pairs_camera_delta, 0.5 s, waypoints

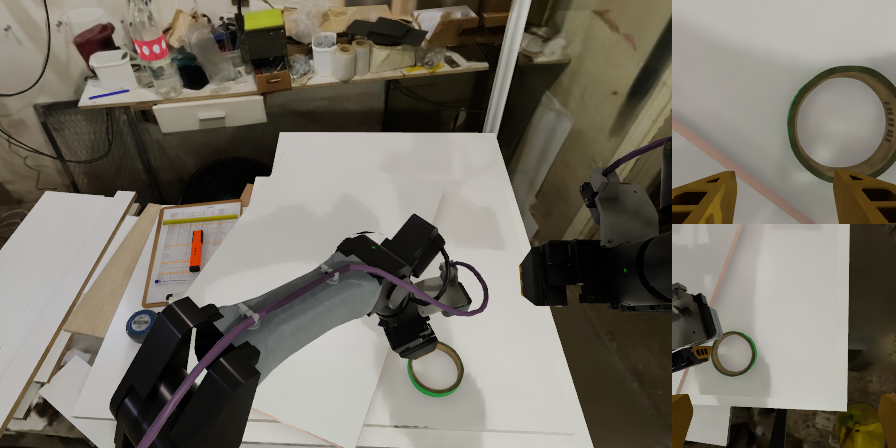R 276 65 480, -1 22 98, 100 3 0, 93. L 127 169 682, 40 51 76, 28 72 -64, 46. Camera 712, -1 -65 -76

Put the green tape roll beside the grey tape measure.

R: position x=+0 y=+0 z=+0 | L: position x=+23 y=+35 z=+45 rotation rx=+0.1 ry=+0.1 rz=+0.2 grip=-1
